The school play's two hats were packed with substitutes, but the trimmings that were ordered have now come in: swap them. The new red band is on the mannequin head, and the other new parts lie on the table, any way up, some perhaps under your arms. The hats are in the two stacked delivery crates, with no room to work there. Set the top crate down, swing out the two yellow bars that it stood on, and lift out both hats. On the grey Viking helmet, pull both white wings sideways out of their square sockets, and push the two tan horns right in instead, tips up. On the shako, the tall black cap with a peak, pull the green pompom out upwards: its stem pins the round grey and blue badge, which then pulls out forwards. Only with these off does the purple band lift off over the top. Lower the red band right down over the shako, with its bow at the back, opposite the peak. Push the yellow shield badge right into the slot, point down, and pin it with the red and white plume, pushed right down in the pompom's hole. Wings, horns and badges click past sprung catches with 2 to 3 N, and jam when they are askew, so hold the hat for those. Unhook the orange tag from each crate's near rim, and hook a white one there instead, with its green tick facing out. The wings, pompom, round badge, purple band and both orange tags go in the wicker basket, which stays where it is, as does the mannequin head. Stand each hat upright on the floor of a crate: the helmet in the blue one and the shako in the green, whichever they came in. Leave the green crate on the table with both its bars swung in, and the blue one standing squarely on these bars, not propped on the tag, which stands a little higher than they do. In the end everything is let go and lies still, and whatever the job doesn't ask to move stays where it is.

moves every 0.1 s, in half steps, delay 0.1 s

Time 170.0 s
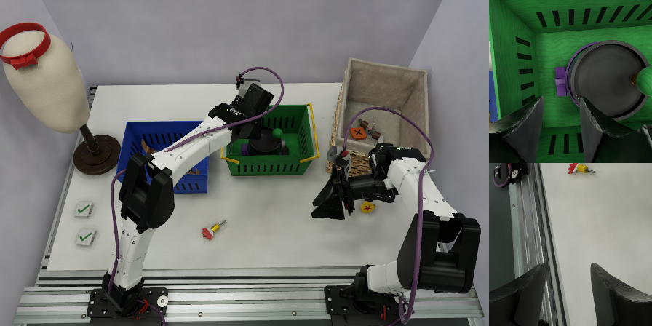C558 R540695339407536501520549585043 L499702405503570572600501495035

L503494506514490501500
L500498506513492502500
L497504503511494503500
L498500504511494503500
L500496506511494503500
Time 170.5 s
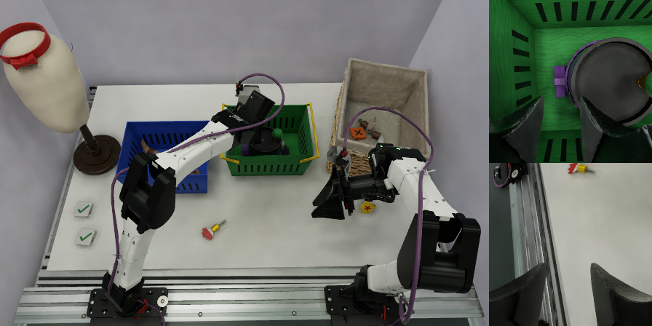C558 R540695339407536501520549585043 L499707405502569572600500498035

L498494507511494503500
L497494505511494503500
L497494503510494505500
L497490503510494505500
L497482503510494505500
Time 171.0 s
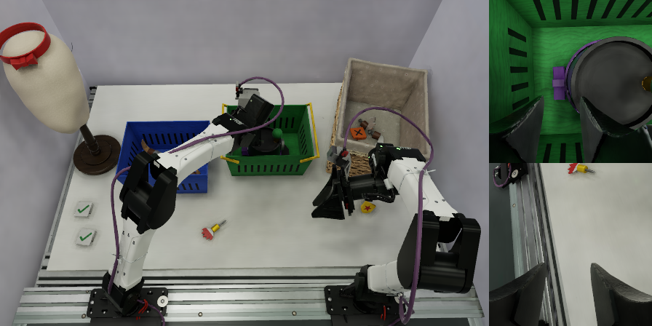C558 R540695339407536501520549585043 L499709405502568573600500498035

L497482503510494505500
L497484503510494505500
L497484503510496505500
L500486500508496503500
L499490499
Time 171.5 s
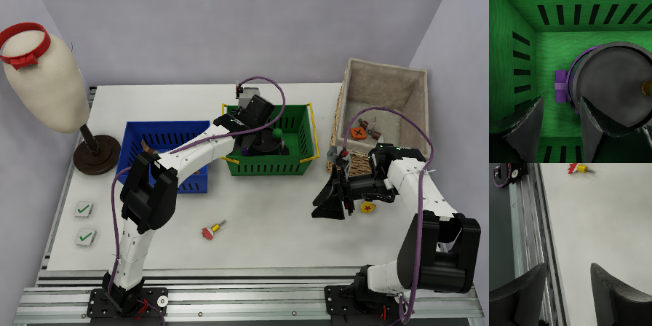C558 R540695339407536501520549585043 L499708406499566575600501500035

L497490500
L497490500
L499492501
L500492500
L500492500
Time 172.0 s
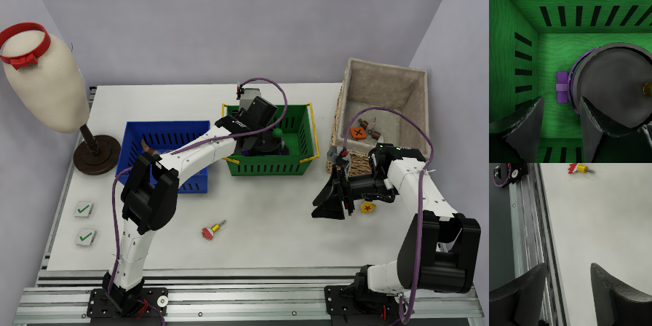C558 R540695339407536501520549585043 L499708405497565576600503501035

L500492500
L500492500
L500492500
L500494500
L500494500
L500496500
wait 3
